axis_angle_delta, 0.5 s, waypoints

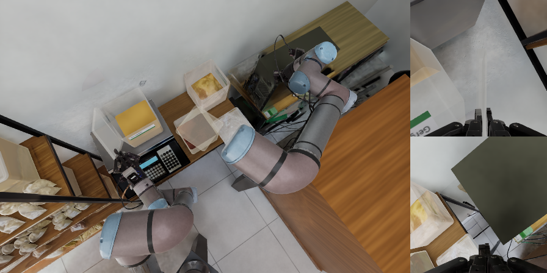R 215 -659 343, 31 -1 -95, -82 -51 -26, 1. L 595 63 356, 96 -25 8, 17 84 52, 8. Camera 161 5 1268, 17 -23 -96, -80 -60 0

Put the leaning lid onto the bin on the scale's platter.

right position: 0.0 0.0 0.0; gripper: 0.0
left position: -1.9 -5.4 4.8; rotation: 0.96 -0.29 0.01 37.9; gripper: 0.0
